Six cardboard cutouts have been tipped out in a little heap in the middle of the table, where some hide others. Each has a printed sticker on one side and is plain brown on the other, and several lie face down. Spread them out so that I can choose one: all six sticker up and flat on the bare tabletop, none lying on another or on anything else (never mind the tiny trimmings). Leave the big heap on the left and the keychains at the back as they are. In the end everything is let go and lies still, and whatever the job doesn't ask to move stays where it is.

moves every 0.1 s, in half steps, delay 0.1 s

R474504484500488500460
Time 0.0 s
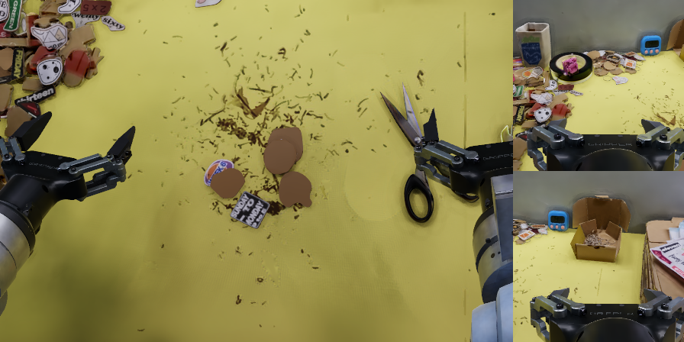C570 R513695319496558582600499506103e516643166 L408698323520559578597499476104e381644175

R449506471498474500460
R438512461496470500460e577470485
R436512464498472500479e576472491
R447514469498476498491
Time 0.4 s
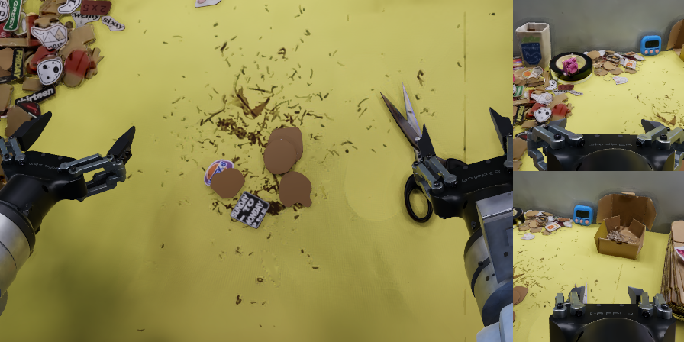C570 R504697314482558579597499522059e525640164 L408698323520559578597499476104e381644175

R445516469498476500500
R439520469500474500500
R439526467498476500500
R441530469496476500500
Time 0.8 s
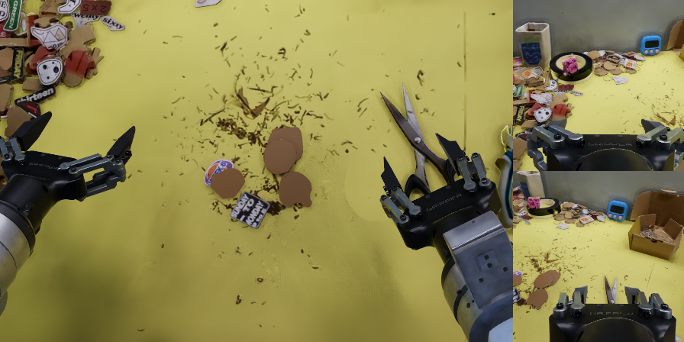C570 R492700308469559575592499539054e533637164 L408698323520559578597499476104e381644175

R439530471498474500500
R444528477498476498500
R446534477498474498500
R448532483498476500500
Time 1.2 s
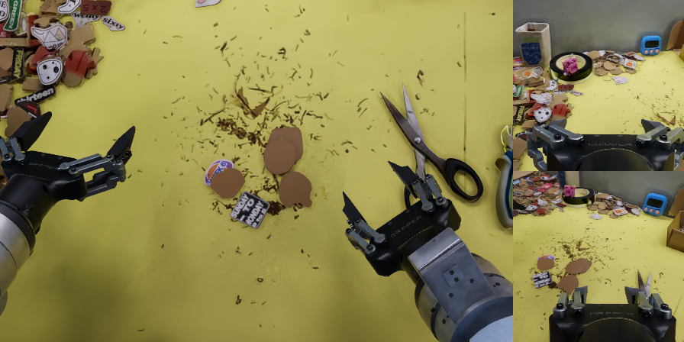C570 R480706303456560567583499555054e538636167 L408698323520559578597499476104e381644175

R460532484498480500500
R475518490500488500500
R481518494500488498500
R475518492500486500500
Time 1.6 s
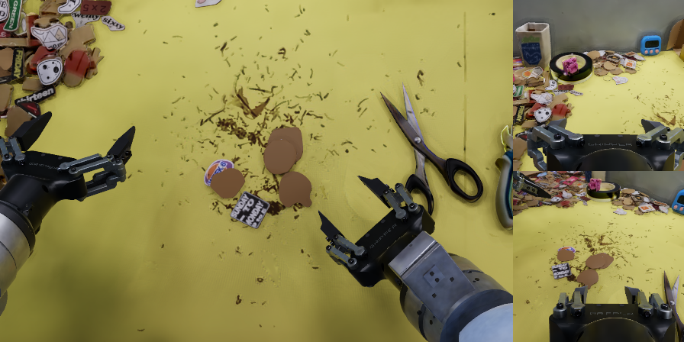C570 R473711300448561560576500565054e541638172 L408698323520559578597499476104e381644175

R479516494500488500500
R483516493498490498500
R486512495498492498500
R490508497500494500500
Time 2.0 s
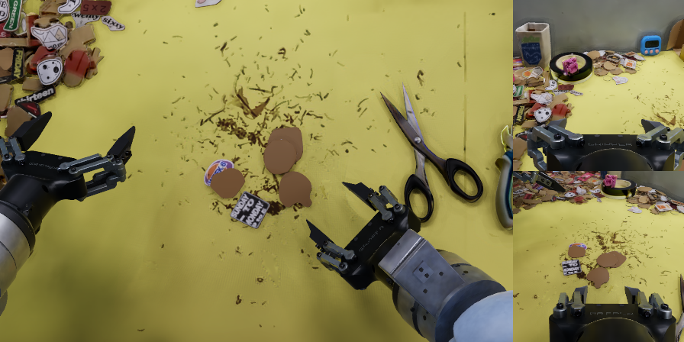C570 R469713299444561556570500571054e542639176 L408698323520559578597499476104e381644175

R489510495500490500500
R489512495500486500500
R490512497500486498500
R494510499498492498500
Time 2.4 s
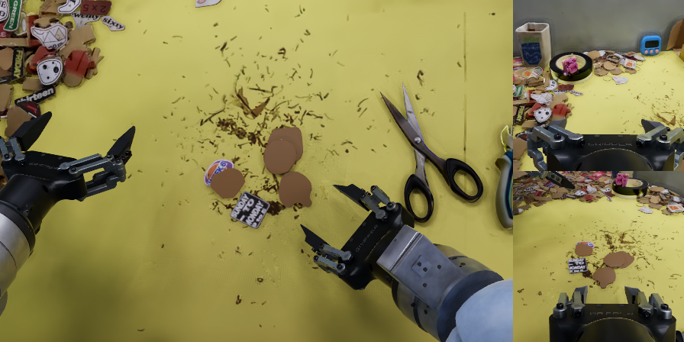C570 R467715298440561552565500576054e544639179 L408698323520559578597499476104e381644175

R496502498
hold
R498502496
R498500496
R498500496
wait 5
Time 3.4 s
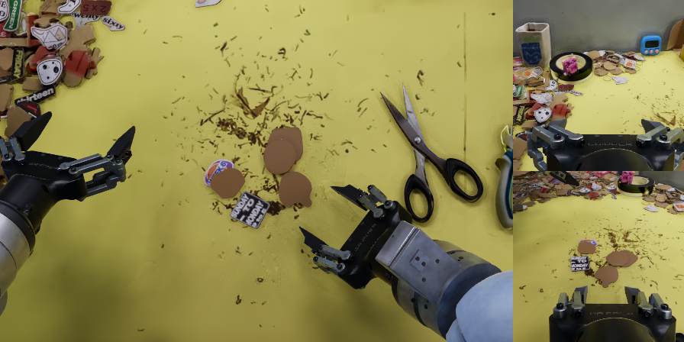C570 R466716298439562550563500578054e544640181 L408698323520559578597499476104e381644175

R485502513
R474502524
R478498524
R484502520
R484506518
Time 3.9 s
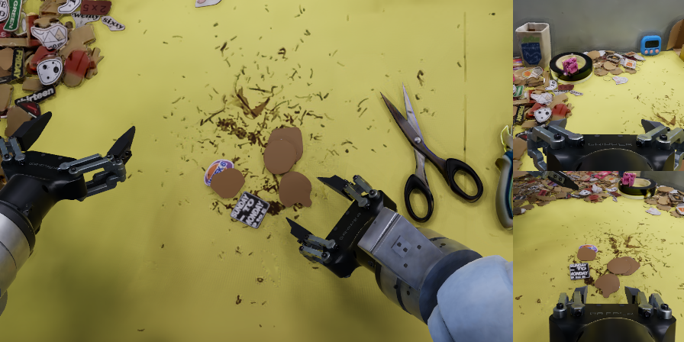C570 R462716301439562549563500578054e542642184 L408698323520559578597499476104e381644175

R484506518
R493504513
R499508508
R499514506
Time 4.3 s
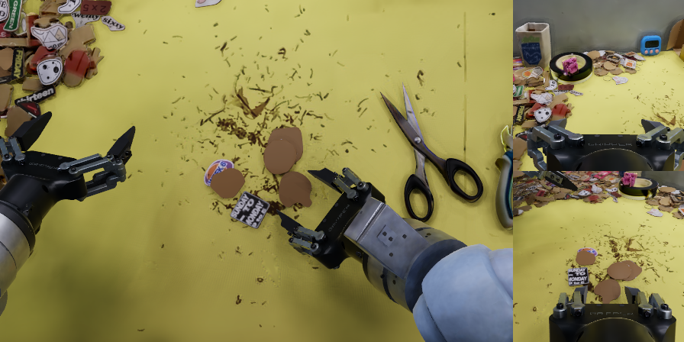C570 R460717303439562549563500578054e540644186 L408698323520559578597499476104e381644175

R498514504
R498514504
R500514504
R500512502
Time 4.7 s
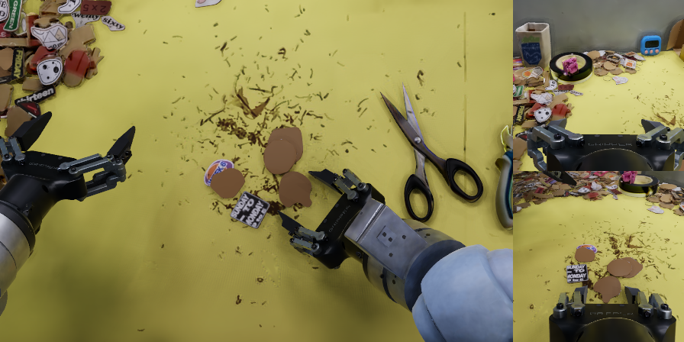C570 R459719304439561550563500578054e539645187 L408698323520559578597499476104e381644175

R504510500
R504510500
R504510500
R504510498
R504510498
R504510498
R504510498
R504510498
R506508497
R508504495
R508504495500500498473
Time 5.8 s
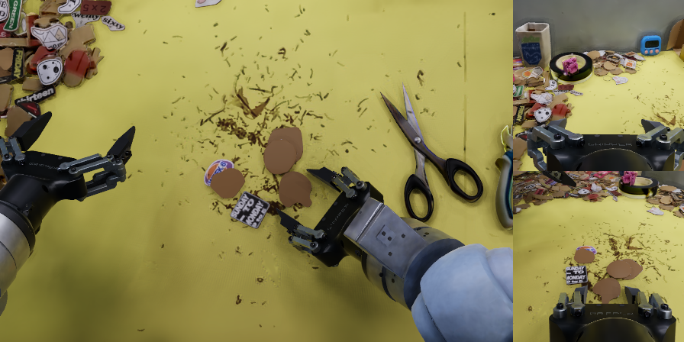C570 R459719304438561550563500578054e539645187 L408698323520559578597499476104e381644175

R506504497500500498473
R506506499500500500482
R506506499500502500490
R506506499500502498490
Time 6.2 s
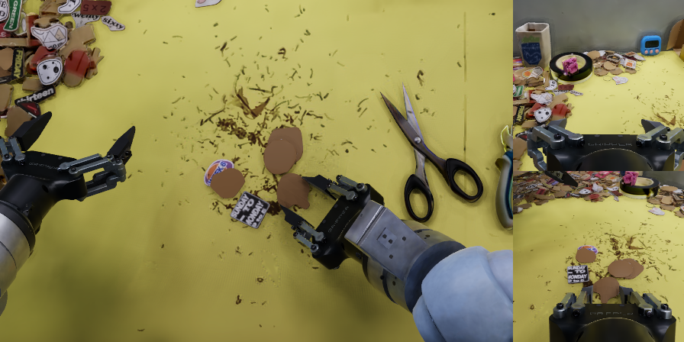C570 R459719304438561550563500578038e539645187 L408698323520559578597499476104e381644175

R506506501500500498490
R504498502
R504490502
R504474502
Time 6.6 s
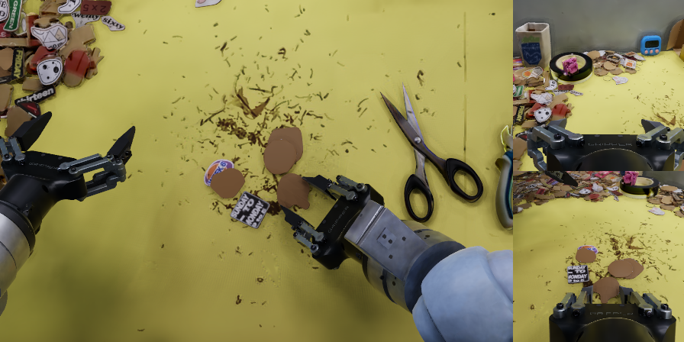C570 R459719304438561549563500578038e540644186 L408698323520559578597499476104e381644175

R500460504
R497452506
R497452506
R497468506
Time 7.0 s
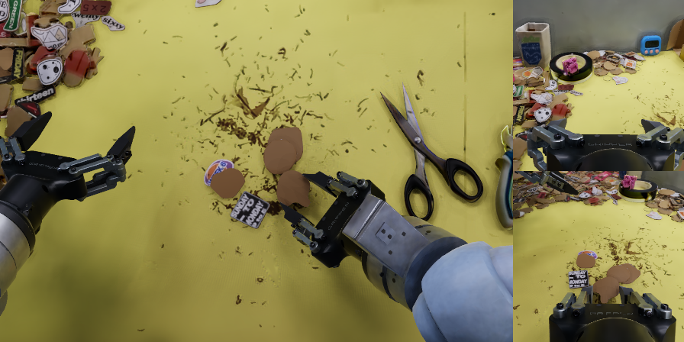C570 R460713303439562549563500578038e541643185 L408698323520559578597499476104e381644175

R497482506
R498492502
R498492502
R498496502
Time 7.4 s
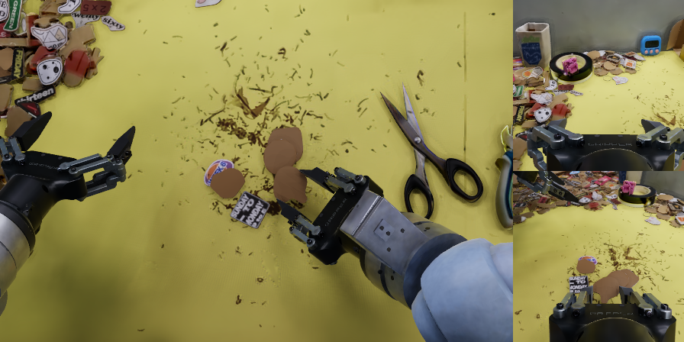C570 R460711304439562549563500578038e541643184 L408698323520559578597499476104e381644175

R498496502
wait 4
R504492498506508501490
R509486491512516505490
R510492475514520505490
R516496472516522505490
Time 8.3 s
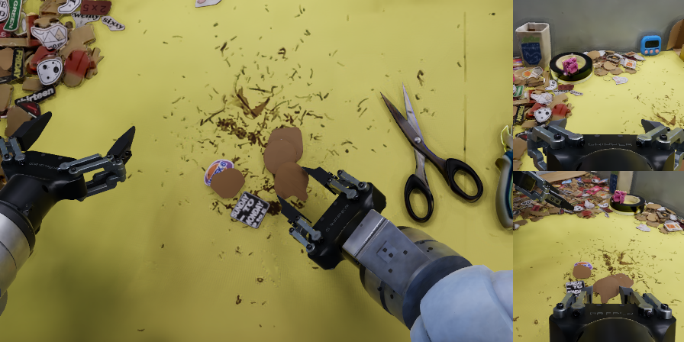C570 R462708303443555561570494571038e539641177 L408698323520559578597499476104e381644175

R511500471516520505490
R514506475514518501490
R506508481531486467490
R501508490548456431490
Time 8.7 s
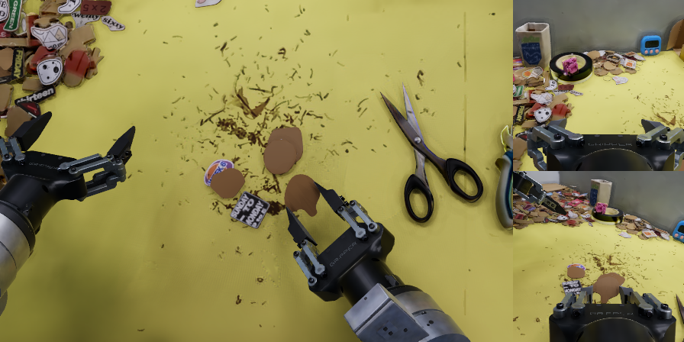C570 R464707299450547572575482564038e536637168 L408698323520559578597499476104e381644175

R496502496553448423490
R492500497553446425490
R489502495553446423490
R494502497553448421490
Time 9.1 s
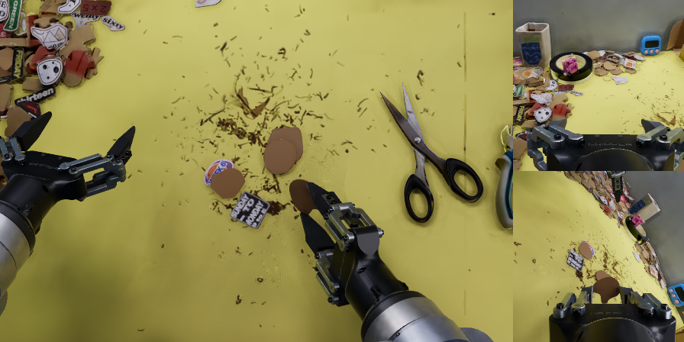C570 R465707299450547573521425563038e549634175 L408698323520559578597499476104e381644175

R493502495551448423490
R494498497553448423490
R494500497553448423490
R491502495553446423490
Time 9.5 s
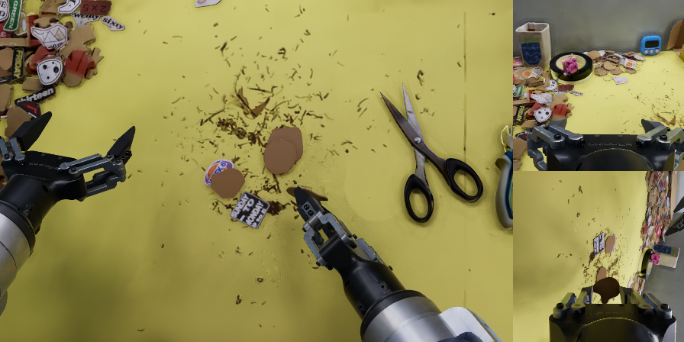C570 R464708299450547573452415523038e559631186 L408698323520559578597499476104e381644175

R496502498553446423490
R498502498553448423490
R498502496553448423490
R495502494553448423490
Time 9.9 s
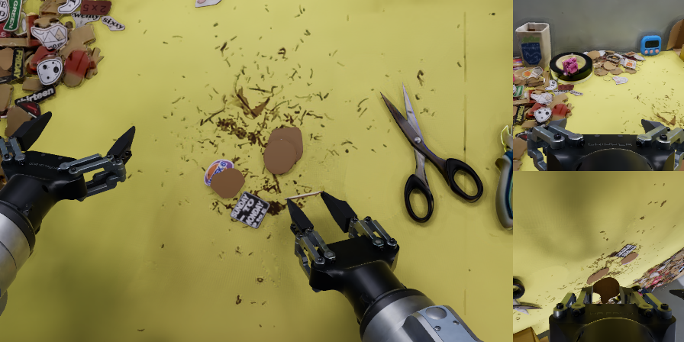C570 R464708299450547572415460466038e565628195 L408698323520559578597499476104e381644175

R496512498532470455490
R494522499509490485490
R496532500505494491490
R494532503507494491490
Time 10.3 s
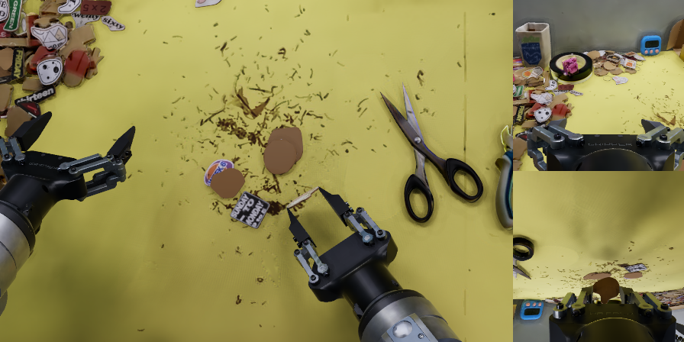C570 R464710299450547572416494445038e566628200 L408698323520559578597499476104e381644175

R496528500505496493490
R496522498502496496490e500504522
R498512498502498498517e504498520
R500504500502498498517
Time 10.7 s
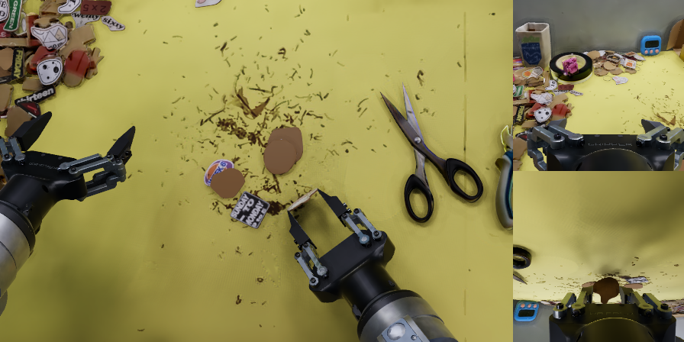C570 R463715299449547572418499443039e565630203 L408698323520559578597499476104e381644175

R500504496500498500513
R500504496
R502504496
R500502496
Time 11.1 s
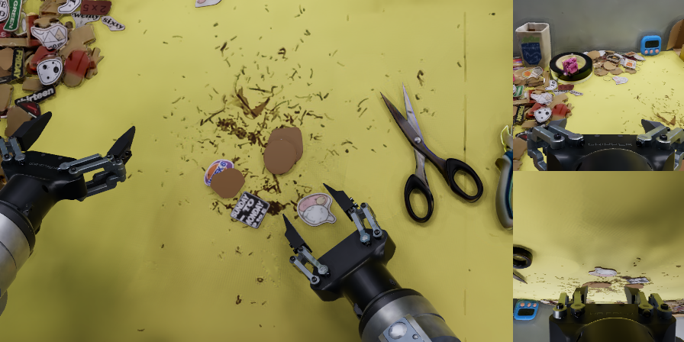C570 R463715299449547572418500443053e565630204 L408698323520559578597499476104e381644175

hold
R500490498
R500480500
R498468500489508507500
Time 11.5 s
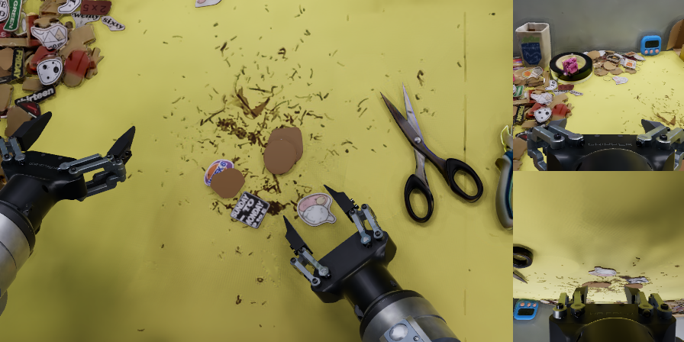C570 R463714299449547572418500442053e566629203 L408698323520559578597499476104e381644175

R498458500479514516500
R496462504489508511500
R498484504
hold
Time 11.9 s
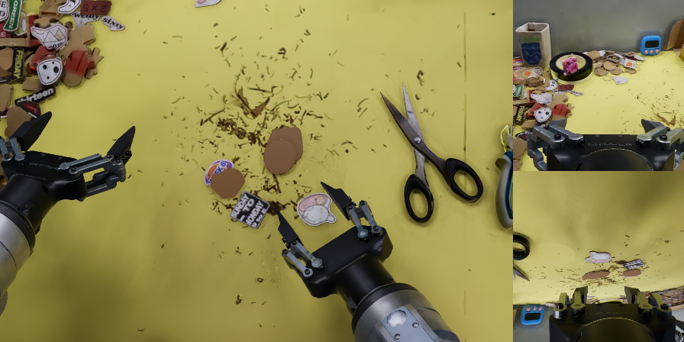C570 R463709299450550571415489448053e568627202 L408698323520559578597499476104e381644175

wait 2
R502498502477524534500
R500500502452548569500
R500498502449554575500
R502498502449556575500
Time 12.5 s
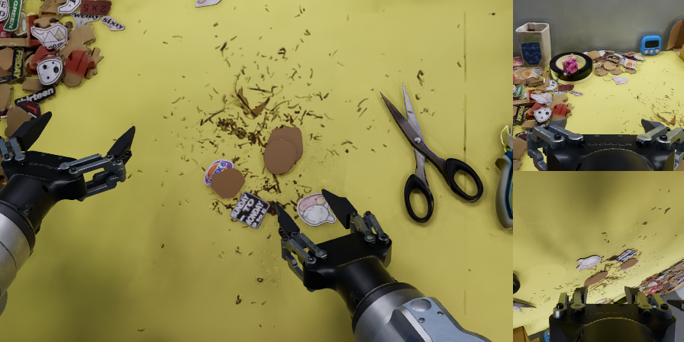C570 R462708299450550570416451475053e566628198 L408698323520559578597499476104e381644175

R502498502447556575500
R500498504449554575500
R502496504449554577500
R504500502447556577500
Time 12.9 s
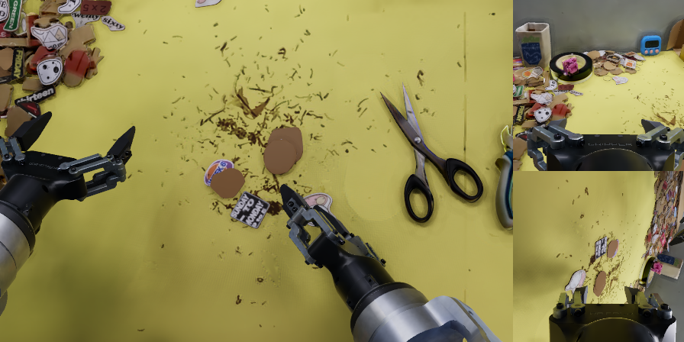C570 R462708299450550571460414532053e560631189 L408698323520559578597499476104e381644175

R504500504449556575500
R502498502449554575500
R506500501447554575500
R506502501447556575500
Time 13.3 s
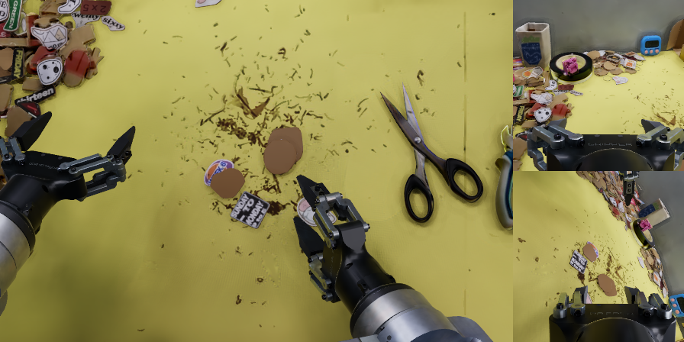C570 R462708299450550571529433568053e549635178 L408698323520559578597499476104e381644175

R504500502447556575500
R506502501447554575500
R494506501467528539500
R480512498487502507500
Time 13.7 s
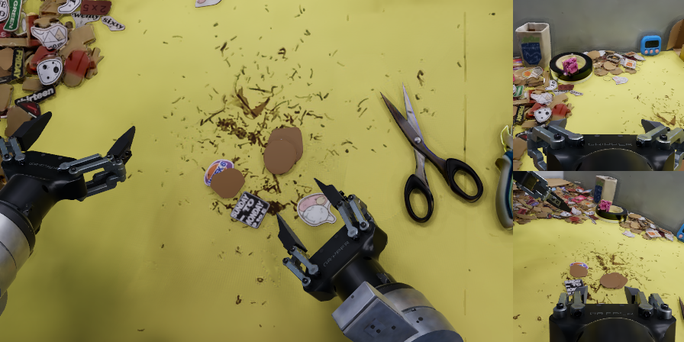C570 R462708299450551570578491562053e535639169 L408698323520559578597499476104e381644175

R466512499490492499500
R454514500488490499500
R454514502490492499500
R462512503492492499500
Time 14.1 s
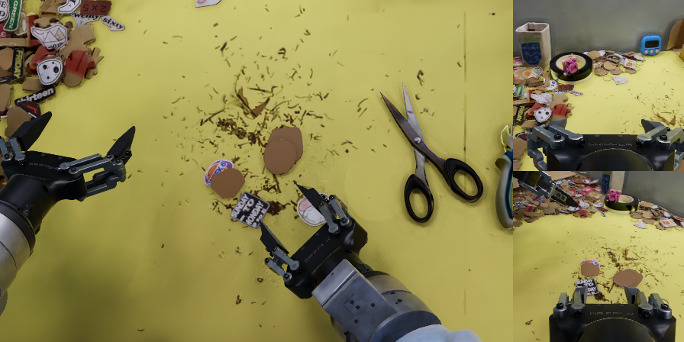C570 R456711299447556564574495567053e533641172 L408698323520559578597499476104e381644175

R470512503494494501500
R478510506496496500500
R480512502494496499500
R482508504496496498500
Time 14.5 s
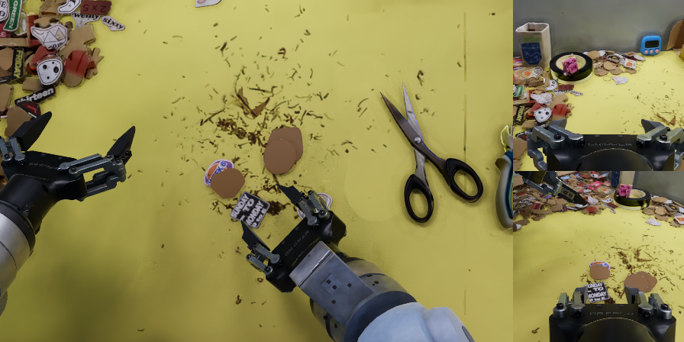C570 R451713300445559559572498569053e531644176 L408698323520559578597499476104e381644175

R482504504498496500500
R486506499496496500500
R486506501
R484506503498498498500
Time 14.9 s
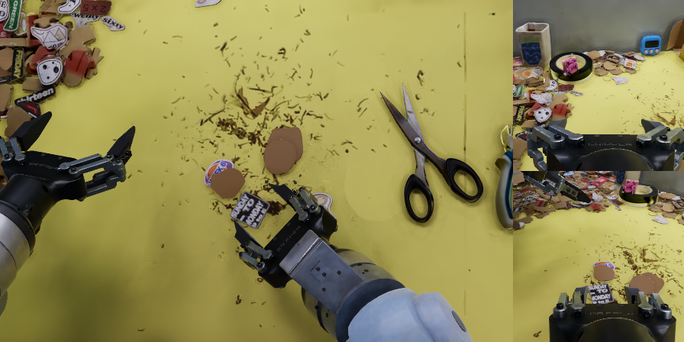C570 R448714300444560556570500571053e531646179 L408698323520559578597499476104e381644175

R488506501e505504516
R494502501e509502511
hold
hold
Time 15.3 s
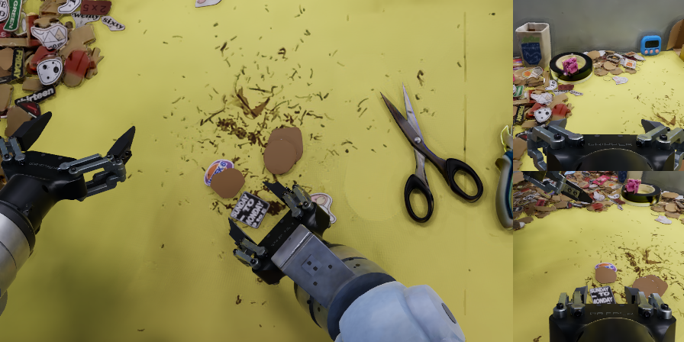C570 R447715301444561555570500572053e531647181 L408698323520559578597499476104e381644175

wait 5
R487500515
R475500530
R469500535
R472506529
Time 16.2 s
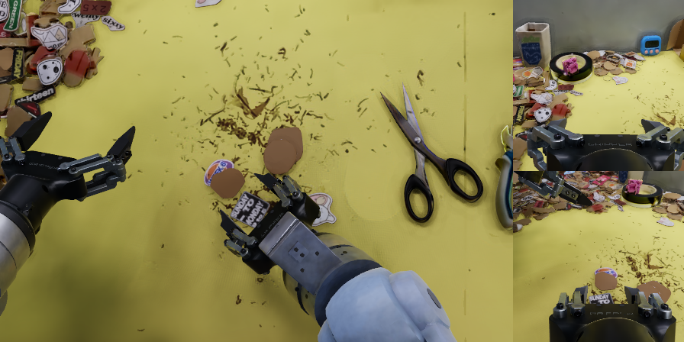C570 R443715304444561555570500572053e529648184 L408698323520559578597499476104e381644175

R483516516
R493520509e506504522
R498520502e514500517
R500514500
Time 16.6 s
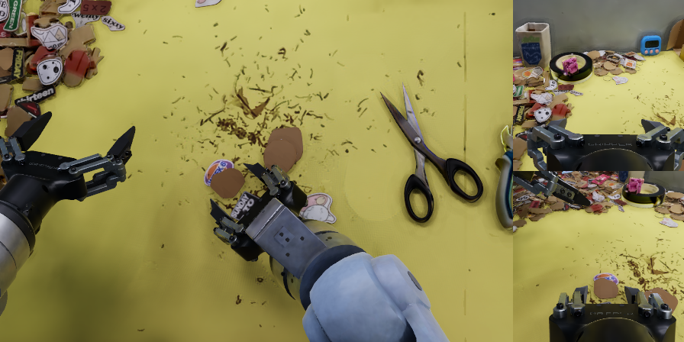C570 R440718308444561555570500572053e527650189 L408698323520559578597499476104e381644175

R498508498
R500506498
R500506498498500500469
R500506498498500500469
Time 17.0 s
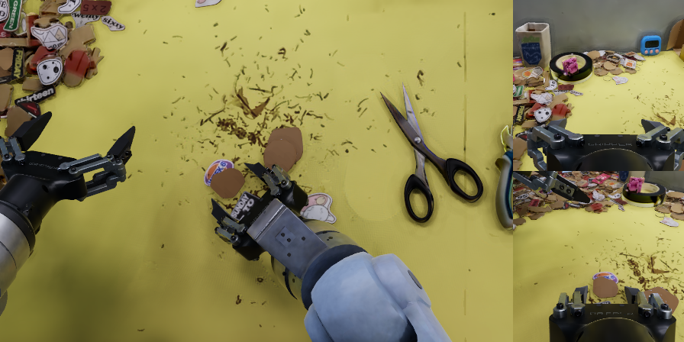C570 R440719308443561555570500572049e528650190 L408698323520559578597499476104e381644175

R504506498498500498479
R504506498498500498489
R504506498500500500489
R504506498500500500489
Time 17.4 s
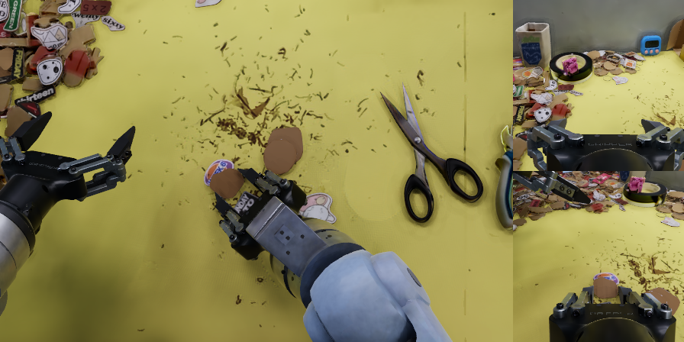C570 R440719308443561555569500572035e528650190 L408698323520559578597499476104e381644175

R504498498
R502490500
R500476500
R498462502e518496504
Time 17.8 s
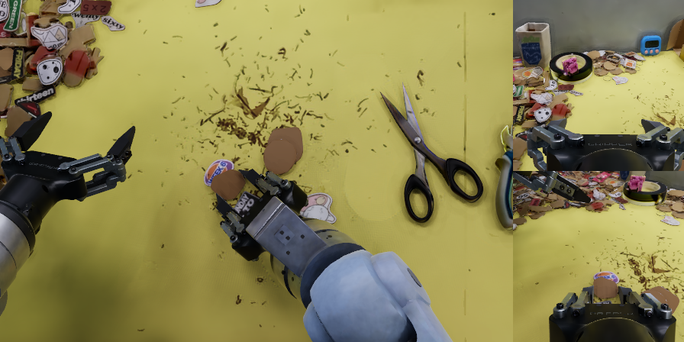C570 R440719307444562554569500572035e528650190 L408698323520559578597499476104e381644175

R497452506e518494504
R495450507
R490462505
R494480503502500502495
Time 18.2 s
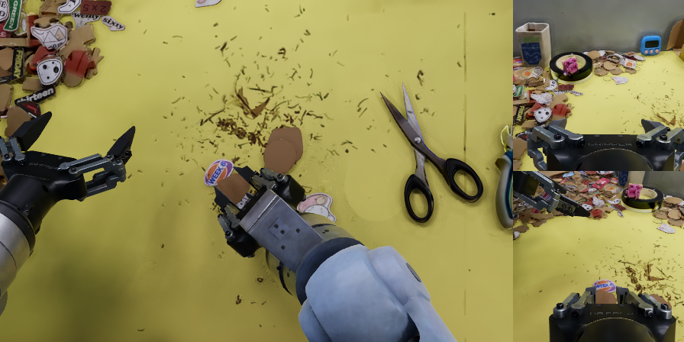C570 R441711308444562555570500572025e531649190 L408698323520559578597499476104e381644175

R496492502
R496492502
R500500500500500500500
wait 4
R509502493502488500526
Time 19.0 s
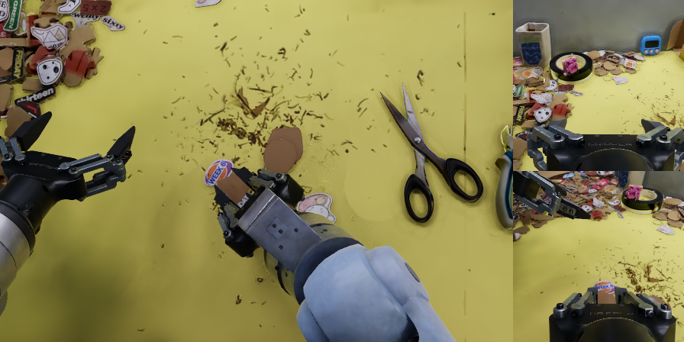C570 R441712307444563554570500572024e532649190 L408698323520559578597499476104e381644175

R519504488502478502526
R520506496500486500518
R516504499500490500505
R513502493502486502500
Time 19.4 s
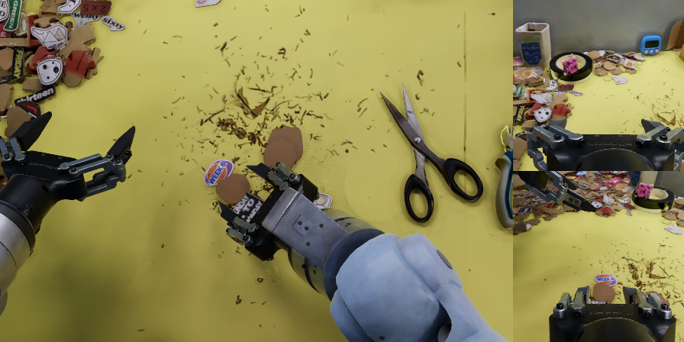C570 R443713305438562548561500579048e538647193 L408698323520559578597499476104e381644175

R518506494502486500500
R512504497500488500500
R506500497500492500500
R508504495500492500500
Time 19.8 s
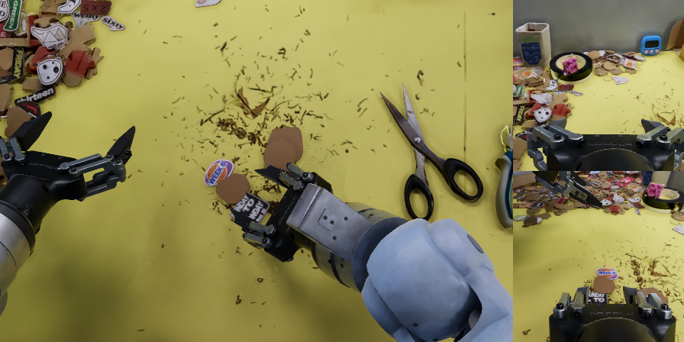C570 R447714304434562542554500584049e543645196 L408698323520559578597499476104e381644175

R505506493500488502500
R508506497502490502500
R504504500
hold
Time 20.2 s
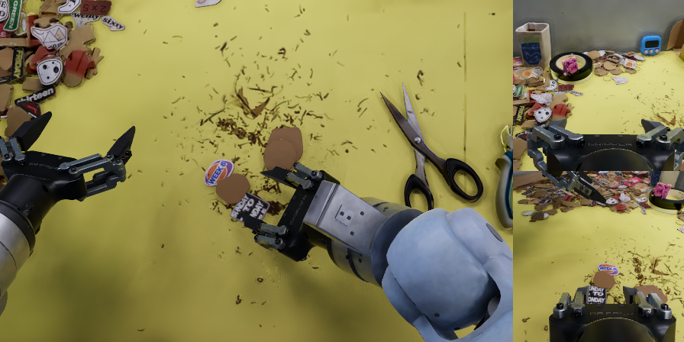C570 R448715303431561539549499587049e545645198 L408698323520559578597499476104e381644175

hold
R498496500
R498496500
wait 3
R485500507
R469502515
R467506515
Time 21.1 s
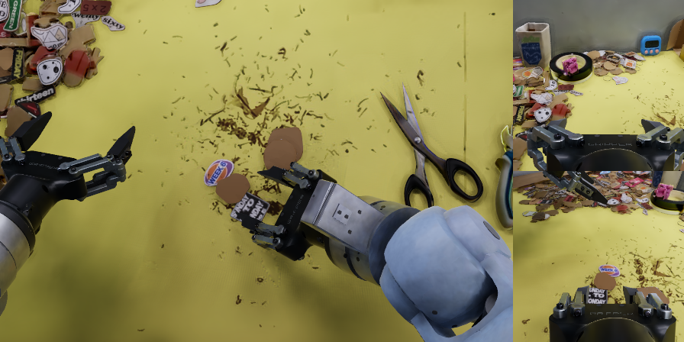C570 R446715304431561539548499588049e544645199 L408698323520559578597499476104e381644175

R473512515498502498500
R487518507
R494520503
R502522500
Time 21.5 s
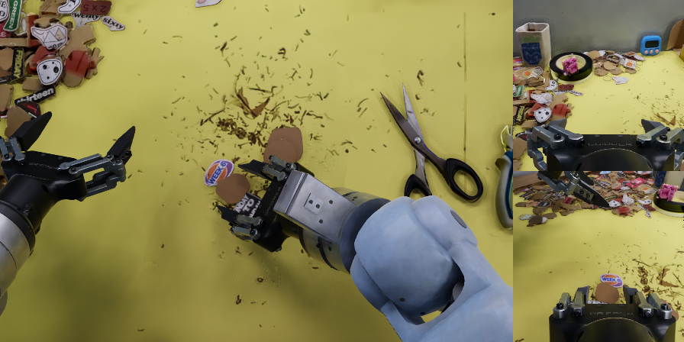C570 R441717306431561539549500587049e540648202 L408698323520559578597499476104e381644175

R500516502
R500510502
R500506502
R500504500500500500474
